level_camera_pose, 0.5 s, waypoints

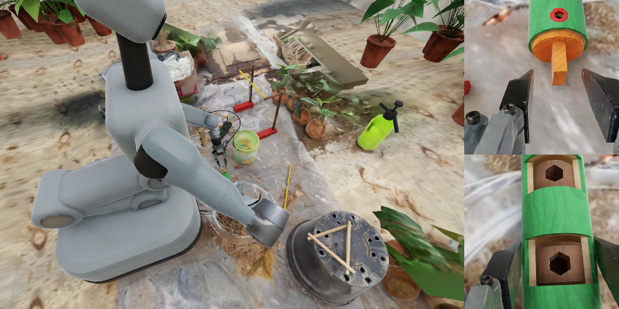R 1 1121 538, -20 79 58, 95 0 32, 52. L -59 1105 722, 24 67 -70, -95 1 -32, 36. Camera 1149, 0 80 60, 100 0 0
R500780384480579558595500532052 L485776431524567430405501468036

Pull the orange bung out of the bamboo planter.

R500780384480579558595500532011 L487781425524567430405501468000
